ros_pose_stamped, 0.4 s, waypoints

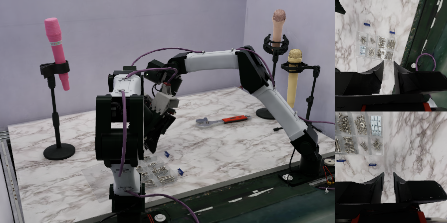R 355 59 79, -5 49 -87, 100 8 -1, 26. L 154 177 138, 16 -57 -80, -98 -21 -5, 28. Camera -772 567 671, 83 -40 -39, -43 -90 0
right_pose: {position: {x: 0.3549, y: 0.0592, z: 0.0790}, orientation: {x: -0.657, y: -0.709, z: -0.171, w: 0.192}}
right_gripper: {position: 0.0263}
left_pose: {position: {x: 0.1536, y: 0.1774, z: 0.1376}, orientation: {x: 0.732, y: -0.605, z: 0.258, w: 0.179}}
left_gripper: {position: 0.0279}

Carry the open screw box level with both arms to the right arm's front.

right_pose: {position: {x: 0.3441, y: 0.1140, z: 0.0877}, orientation: {x: -0.662, y: -0.697, z: -0.183, w: 0.205}}
right_gripper: {position: 0.0253}
left_pose: {position: {x: 0.1408, y: 0.1773, z: 0.1010}, orientation: {x: 0.719, y: -0.651, z: 0.181, w: 0.162}}
left_gripper: {position: 0.0220}
